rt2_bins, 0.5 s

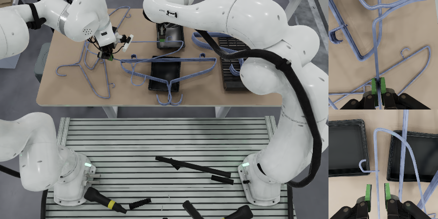R 536 21 136, -1 0 -100, -100 -2 1, 20. L 444 250 111, 0 1 -100, -96 29 0, 4. Camera -192 7 945, 42 0 -91, 0 -100 0

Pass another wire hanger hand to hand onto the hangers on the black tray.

0 128 128 111 128 128 128 192 128 128 128 128 128 128 254
